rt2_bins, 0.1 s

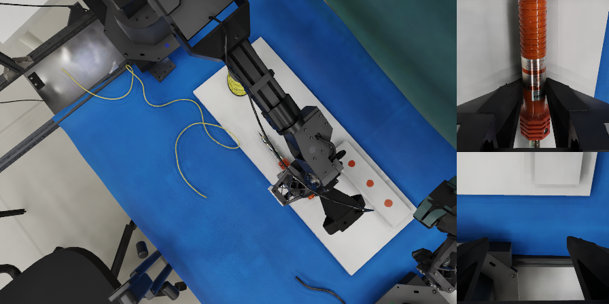R 120 -286 151, -1 -2 -100, 100 3 -1, 64. L 28 -45 33, -1 1 -100, -100 0 1, 15. Camera -107 35 713, 7 9 -99, 77 -64 0

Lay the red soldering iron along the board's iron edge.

0 128 128 128 128 128 128 0 128 128 129 128 128 128 96
